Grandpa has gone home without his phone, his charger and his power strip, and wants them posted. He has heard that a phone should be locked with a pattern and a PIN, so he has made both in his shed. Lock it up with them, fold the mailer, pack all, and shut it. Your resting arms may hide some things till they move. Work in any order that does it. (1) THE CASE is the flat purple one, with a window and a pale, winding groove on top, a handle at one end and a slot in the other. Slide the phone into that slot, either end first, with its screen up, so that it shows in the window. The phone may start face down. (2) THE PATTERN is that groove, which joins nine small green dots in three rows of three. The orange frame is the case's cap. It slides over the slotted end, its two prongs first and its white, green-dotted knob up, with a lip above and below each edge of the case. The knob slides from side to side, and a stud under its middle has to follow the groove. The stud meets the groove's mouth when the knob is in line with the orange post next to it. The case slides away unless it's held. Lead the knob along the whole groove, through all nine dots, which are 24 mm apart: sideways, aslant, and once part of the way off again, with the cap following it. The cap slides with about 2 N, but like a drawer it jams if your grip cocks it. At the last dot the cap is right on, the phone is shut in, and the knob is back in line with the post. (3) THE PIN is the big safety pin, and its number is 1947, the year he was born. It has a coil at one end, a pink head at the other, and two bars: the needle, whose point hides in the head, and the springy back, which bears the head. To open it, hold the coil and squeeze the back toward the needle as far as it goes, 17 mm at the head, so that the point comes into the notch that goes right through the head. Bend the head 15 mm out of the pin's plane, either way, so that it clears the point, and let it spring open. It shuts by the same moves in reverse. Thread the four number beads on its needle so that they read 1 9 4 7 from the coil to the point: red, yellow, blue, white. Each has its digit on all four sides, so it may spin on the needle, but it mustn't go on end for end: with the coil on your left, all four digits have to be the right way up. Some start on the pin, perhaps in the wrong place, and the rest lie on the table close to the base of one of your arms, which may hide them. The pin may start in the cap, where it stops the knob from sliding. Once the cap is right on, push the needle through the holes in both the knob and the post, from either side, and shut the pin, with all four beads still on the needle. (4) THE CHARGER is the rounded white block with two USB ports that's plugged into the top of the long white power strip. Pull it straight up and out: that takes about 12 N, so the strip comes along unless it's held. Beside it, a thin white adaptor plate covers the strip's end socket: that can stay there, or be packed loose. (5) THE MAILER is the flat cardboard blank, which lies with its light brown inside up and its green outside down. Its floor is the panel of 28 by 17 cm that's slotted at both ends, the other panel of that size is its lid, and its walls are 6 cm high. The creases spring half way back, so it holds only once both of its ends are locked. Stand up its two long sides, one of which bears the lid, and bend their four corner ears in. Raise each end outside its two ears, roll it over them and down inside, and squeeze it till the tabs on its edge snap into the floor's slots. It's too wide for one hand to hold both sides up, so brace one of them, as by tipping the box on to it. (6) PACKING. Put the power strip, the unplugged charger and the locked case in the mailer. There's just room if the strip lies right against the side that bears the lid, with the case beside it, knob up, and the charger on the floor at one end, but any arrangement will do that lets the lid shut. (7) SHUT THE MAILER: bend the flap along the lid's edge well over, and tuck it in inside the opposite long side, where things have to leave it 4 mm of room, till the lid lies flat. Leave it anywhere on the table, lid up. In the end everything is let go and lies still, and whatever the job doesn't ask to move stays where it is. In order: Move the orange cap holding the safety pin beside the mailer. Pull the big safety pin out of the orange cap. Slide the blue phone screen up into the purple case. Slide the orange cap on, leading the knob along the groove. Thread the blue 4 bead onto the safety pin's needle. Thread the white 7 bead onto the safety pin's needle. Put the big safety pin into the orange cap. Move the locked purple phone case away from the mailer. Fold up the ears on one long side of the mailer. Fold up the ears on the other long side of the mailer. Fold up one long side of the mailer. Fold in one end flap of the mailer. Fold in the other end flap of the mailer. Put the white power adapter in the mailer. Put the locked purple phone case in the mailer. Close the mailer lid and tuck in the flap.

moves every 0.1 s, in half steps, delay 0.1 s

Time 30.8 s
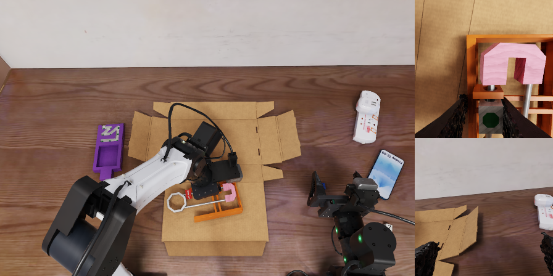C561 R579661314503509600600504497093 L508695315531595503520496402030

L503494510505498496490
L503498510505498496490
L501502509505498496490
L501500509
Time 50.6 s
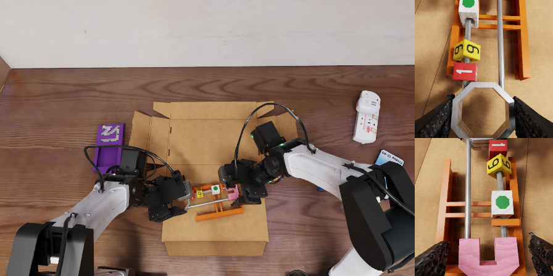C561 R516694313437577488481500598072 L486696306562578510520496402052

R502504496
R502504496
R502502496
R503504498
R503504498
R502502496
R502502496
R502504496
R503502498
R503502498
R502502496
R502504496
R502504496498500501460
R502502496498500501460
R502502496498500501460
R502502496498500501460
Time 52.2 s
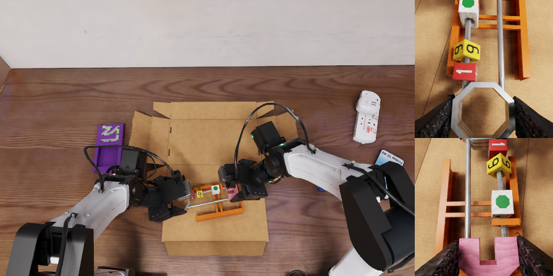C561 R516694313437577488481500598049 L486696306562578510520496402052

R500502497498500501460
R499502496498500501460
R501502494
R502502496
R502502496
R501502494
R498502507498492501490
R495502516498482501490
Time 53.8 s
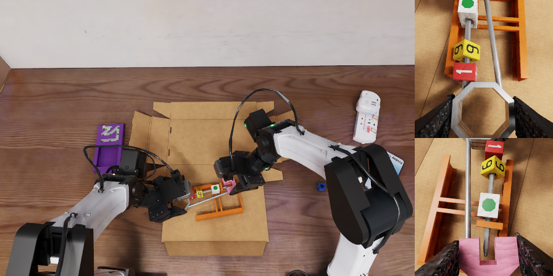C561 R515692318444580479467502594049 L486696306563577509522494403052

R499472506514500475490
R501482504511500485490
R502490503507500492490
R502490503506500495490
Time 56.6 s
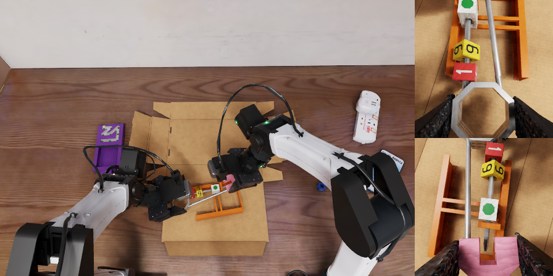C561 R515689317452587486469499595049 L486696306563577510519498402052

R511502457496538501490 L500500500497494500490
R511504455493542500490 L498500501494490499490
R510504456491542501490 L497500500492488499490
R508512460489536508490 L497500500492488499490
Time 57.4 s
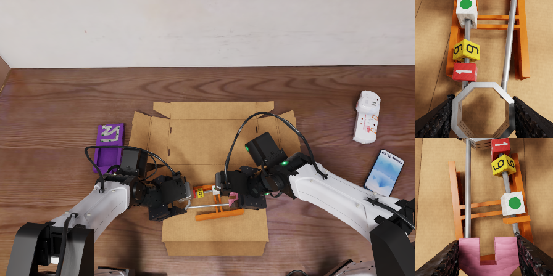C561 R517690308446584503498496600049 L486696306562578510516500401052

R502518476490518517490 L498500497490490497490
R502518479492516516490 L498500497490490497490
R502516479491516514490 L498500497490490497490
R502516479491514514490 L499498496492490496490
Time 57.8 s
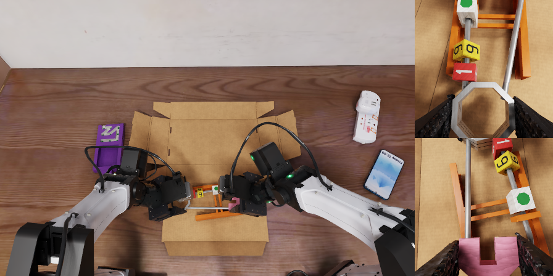C561 R517692305441580507506496600049 L486696307562578510516500401052

R503514480491514514490 L499498498492490496490
R503510483491510511490 L500498497492490496490
R502508486490508507490 L499498496492492496490
R502506489492506506490 L499500496493492498490
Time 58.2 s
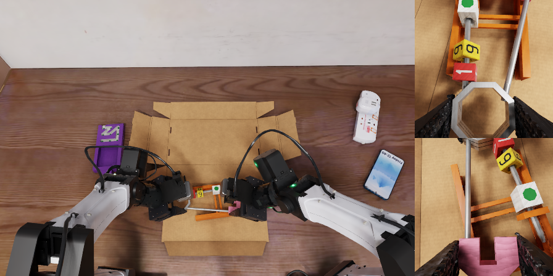C561 R517693304438578509510497599049 L486696307562578510518499402052

R503506490492504506490 L499500496493492498490
R503506490492504506490 L498500497493492498490
R500504490494504505490 L498500497493494498490
R500506490494504505490 L498500497493494498490
R501506492494504505490 L500500497495494496490
R501506492494504505490 L499500496493494498490
R501506492494504505490 L499500496493494498490
R501506492494504505490 L498500497495494496490
R501506492494504505490 L498500497493494498490
R501506492494504505490 L499500496493494498490
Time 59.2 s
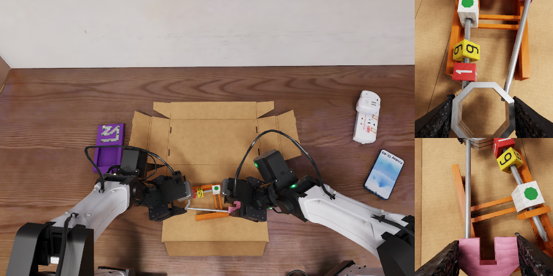C561 R517694304438578509510497599049 L486696307562578510518499402052

R501504492494504505490 L500498497495494496490
R501502492492502503490 L500498497495494496490
R501502492494502502490 L499498496495494496490
R500502493494500502490 L499498496495494496490
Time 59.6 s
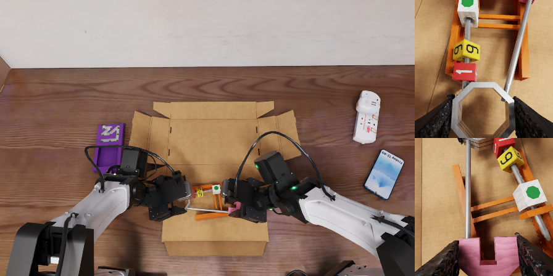C561 R517694304437577509511498599049 L486696307562578510519498402052

R500502493494500502490 L499500496495494496490
R500502493494500502490 L499500496496494498490
R500502493494500502490 L499498496495494496490
R500502493494500502490 L499500496495494496490
R500502493 L499500496496496498490
R500502493 L499500496496496498490
R500502493 L499498496496496498490
R500502493 L499498496496496498490
R499500496 L499498498
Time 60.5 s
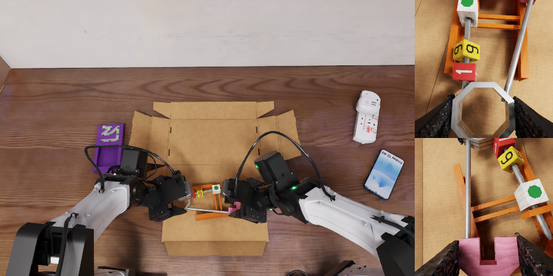C561 R517694303437577509512498599049 L486696306562578510519497402052

R499500496
R499500496
R499500496498500501528
R500500497498500501528
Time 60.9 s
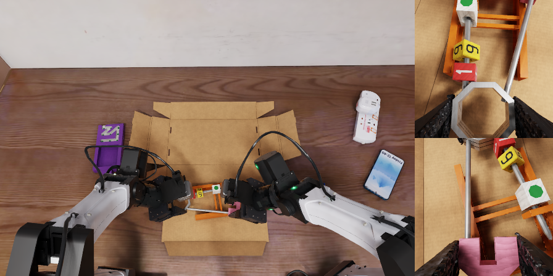C561 R517694303437577508512500599053 L486696306562578510519497402052

R500502497498498501522
L502498499498496497490
R501502502504496499500 L503498498
R500502503506496498500 L503498498
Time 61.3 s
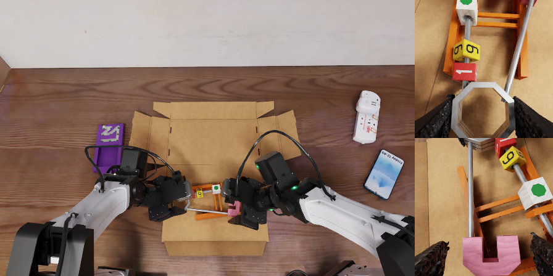C561 R517694302436577506513503599075 L486696306561578510519498402052

R507504502506478498500 L503498498
R512506503508458497500 L503498498498496497490
R509508513513452501500 L503496498492496496490
R497502527523450508500 L502496499486496495490
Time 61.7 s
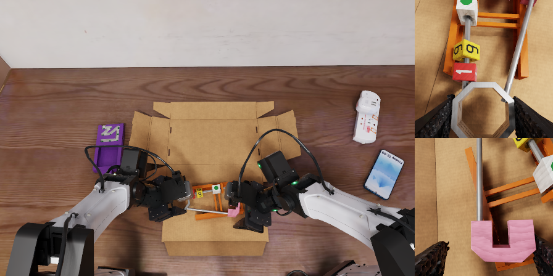C561 R520696300438578495505510599075 L486696306561578510519498402052

R498510521525462507500 L502496499482496493490
R500516517521472505500 L504496502481498491490
R502514516518480501500 L504496502487498492490
R502512516516486498500 L504496502492498493490
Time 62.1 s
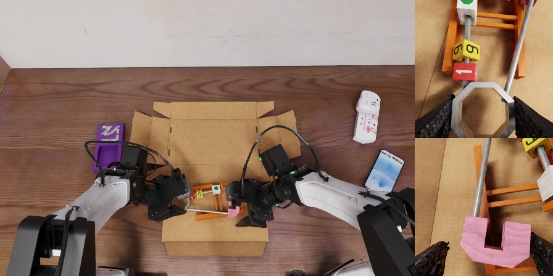C561 R520697301435576490493506600075 L486696306562578504519490402052

R502510516515490497500 L497498500494498495490
R502510516514492495500 L490498500494498495490
R503510515512492496500 L483496500496498495490
R503510515512492496500 L480498500
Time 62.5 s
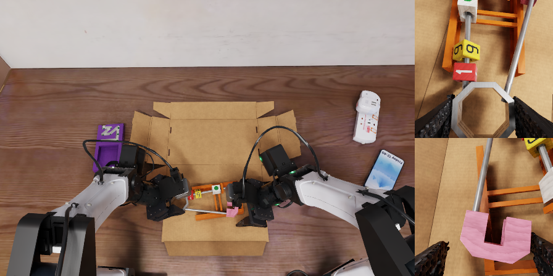C561 R520698301435575490491506599075 L484696305562578504520489402052

R502510516512492496500 L472498498
R502510516512492496500 L466496498
R503508515512492496500 L463496497
R503508515514494495500 L464498499
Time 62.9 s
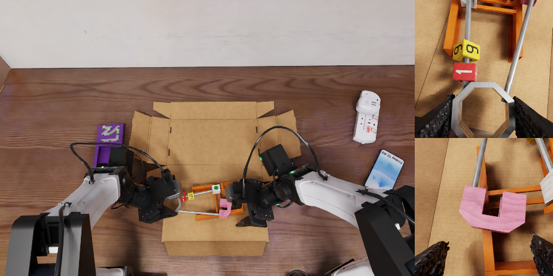C561 R520698301435575490491506599075 L478696304562578504521488403052

R502508516514494495500 L464498499
R503510515512494496500 L463498497
R503510515512494496500 L462498498
R503508515512494496500 L462498498
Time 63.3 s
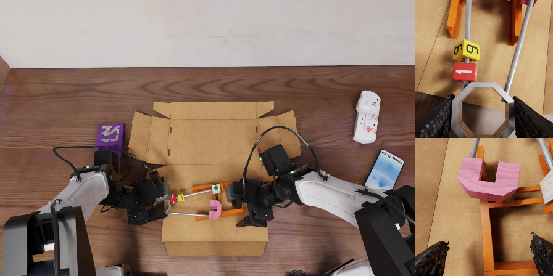C561 R520698301435575490491505599075 L472696303563578504521488403052

R502508513511494495500 L476500500
R502508513511494495500 L490500503
R502508513511494495500
R502508513512492496500
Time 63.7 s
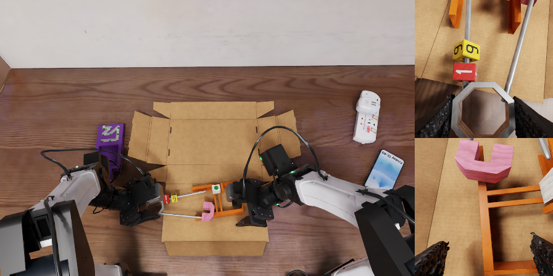C561 R520698301435575490491505599075 L469696303563578505519491402052

R502508513512492496500 L500500503496498495490
R502508513511494495500
R502508513511494495500
R502508513511496495500 L503496500
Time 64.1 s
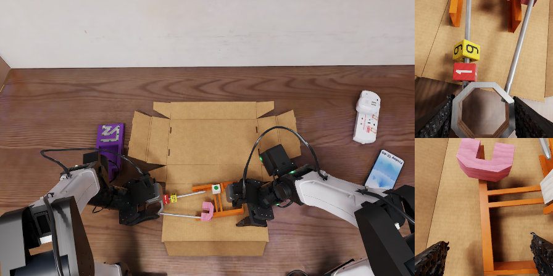C561 R520698301435575490490505599075 L468696303563577504519489402052

R502508513511496495500 L503496500
R502508513509496496500 L504496502
R504508512509496496500 L504496502
R502508513509496496500 L504496502
R502508513509496496500 L504498502
R502508513509496496500 L504498502
R502508513509496496500 L504498502
R504508512509496496500 L504496502
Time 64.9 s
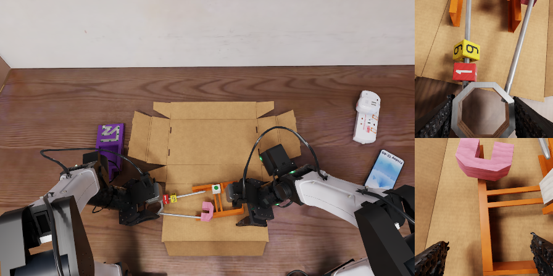C561 R520698301435575491490503599075 L468696303563577504519489402052

R503506510508496494500 L504496502
R503506508506498495500 L503498500
R503504508505498496500
R503504508505498496500
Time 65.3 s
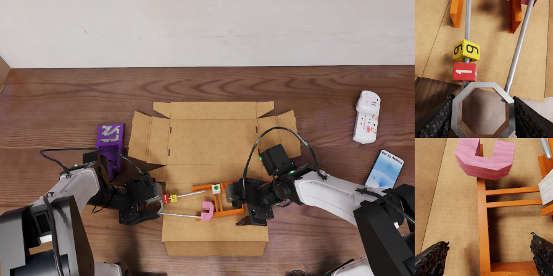C561 R520698302435575491489502599075 L468696303563577504519489402052

R503504508504498495500
R503504508504500495500
R503504508504500495500
R503504508
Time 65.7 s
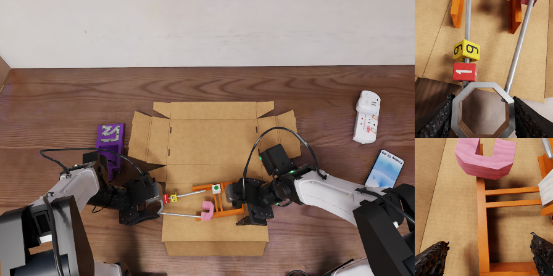C561 R520698302435576491488502599075 L468696303564577504519489403052

R503504508
R503504508
R503504508
R505478506504500495517 L492478496
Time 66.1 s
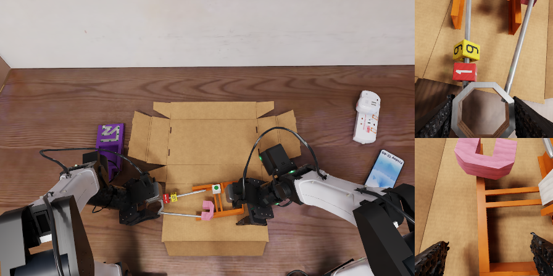C561 R520698302435576491488502599075 L468696303564576504519489403052

R505452506503500498517 L482458496
R521418512506504498509 L444458504508482504490
R534388520511508505500 L410468509517468510490
R562394531515530504500 L386486499518456511490
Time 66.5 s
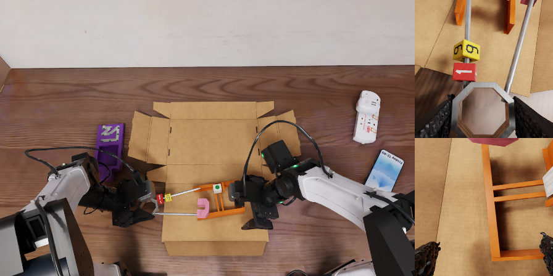C561 R526691301441580489493508599092 L461690302565575510532485406052

R588418532516550501500 L378498492517454513490
R608444526508568494500 L376508486512454513490
R615464512499578491500 L380512481509454513490
R621482503493584490500 L385520482508456511490
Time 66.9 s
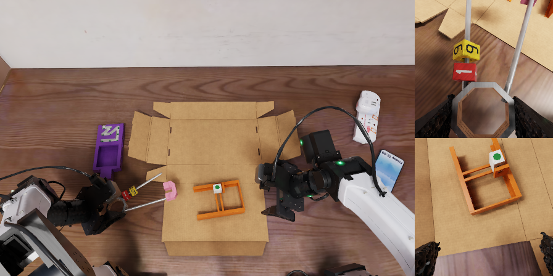C561 R543678307444581516526499597092 L440689301555576536562492422052

R624486504491586491500 L389528484507458512490
R625492505494588495500 L426548490504474509490
R625498505496590498500 L462564495502488506490
R623504502497592500500 L495564494
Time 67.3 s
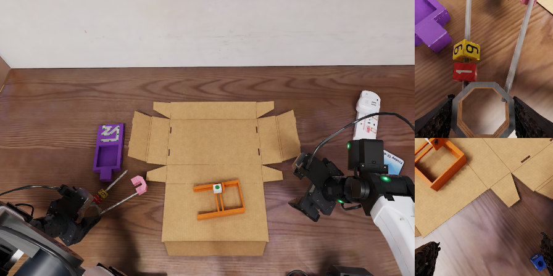C561 R566676310462584539568497573092 L423696301541577549576501435052

R622506505498592501500 L513556488
R624508507502594503500 L513542491
R625512505502594503500 L511536492
R623520502505594506500 L511526492
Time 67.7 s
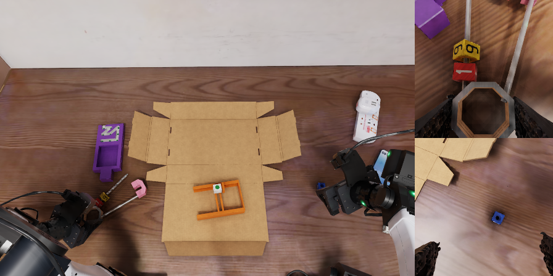C561 R589676313489584554595494530092 L423703301542577549576499435052

R621524503506596508500 L513518491
R619538500507596510500 L511512492
R619544497510598510500 L511510492
R620548494511600512500 L510510490
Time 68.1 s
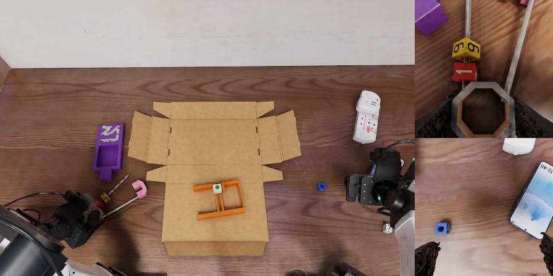C561 R611679316518579559598492481092 L424704300542576549576499435052

R620548492512600513500 L510510490
R578536485508572511500 L511510492
R535524480503544510500 L511510492
R507510485502520506500 L511510492
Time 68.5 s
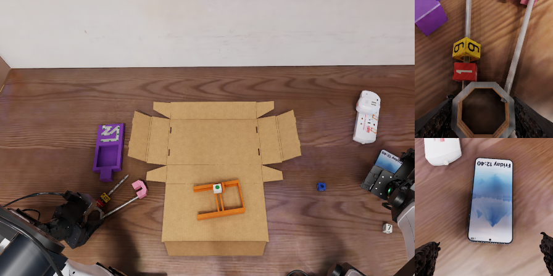C561 R626684316537578551583497445092 L424704300542576549576499435052

R501506492504510505500 L511510492
R498504494502506503500 L511510492
R496504495 L510510490
R496504495 L509510491
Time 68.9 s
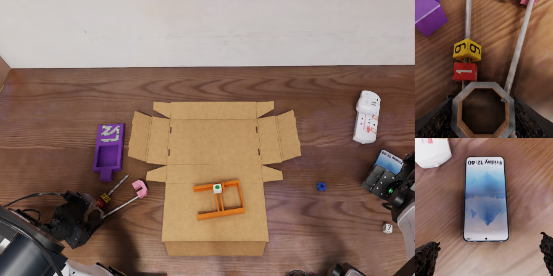C561 R626684315538578550581498442092 L424704301543576550576499435052

R495504496 L507510490
R495504496 L507510490
R495504496 L507510490494500502490
R495504496 L507510490494500502490
R495504496 L506510488494502502490
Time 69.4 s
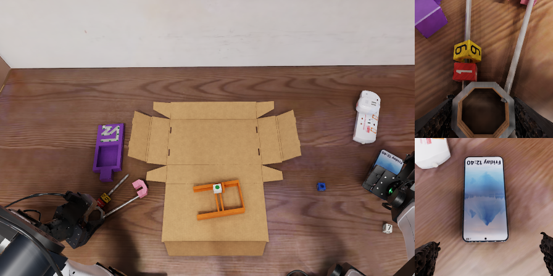C561 R626684315538578550581498441092 L424704301543575550577500436052

R495504496 L506510488493502500490
R495504496 L506510488493502500490
R497502500 L505510489494502502490
L505510489494502502490
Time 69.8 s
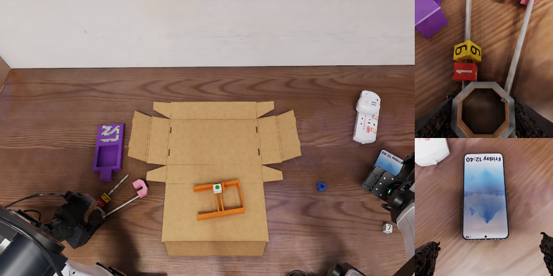C561 R626685314538578549580499441092 L424704301543575550577500436052

R498496501 L505510489493502500490
R498496501 L505510489493502500490
R498496501 L505510489494502502490
R498496501 L505510489494502502490
R498496501 L505510489494502502490
R498496501 L505510489493502500490
R498496501 L506510488493502500490
L505510489494502502490
L505510489494502502490
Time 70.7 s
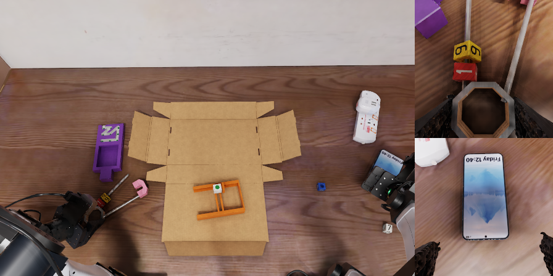C561 R626685314538578550580499441092 L424704301543575550577500436052

L505510489493502500490
L505510489493502500490
L501506494497500502517
L498500501500500500517
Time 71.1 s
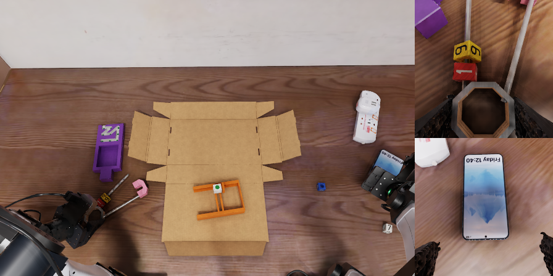C561 R626685314538578550580499441092 L424704301543575550577500436053

L500500500500500500515
hold
L496476495
L494452492
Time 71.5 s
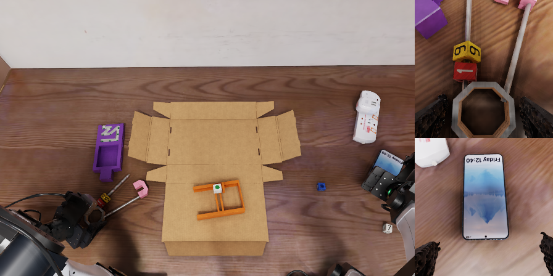C561 R626685314538578550580499441092 L425704300544575550577498436068

L487424512504488505500
L475408538509478513500
L488404568510454507500
L504408591508434497500
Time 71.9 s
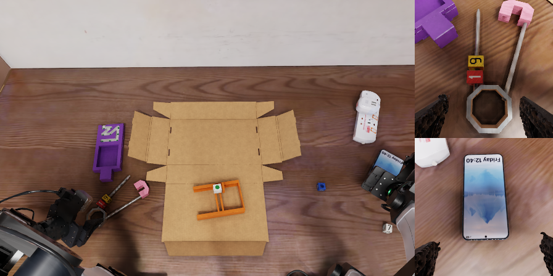C561 R626685314538578550580499441092 L423692304535575556582504443068

L518434596507418485500
L527466584500406470500
L523506572495398462500
L509526567493392463500
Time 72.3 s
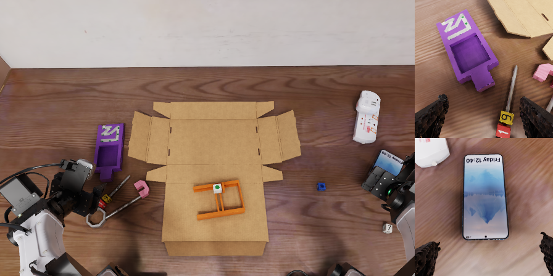C561 R626685314538578550580499440092 L428681323514567573595511472068

L491528536489414471500
L474522504489436481500
L468514494491460491500
L479508495494476499500
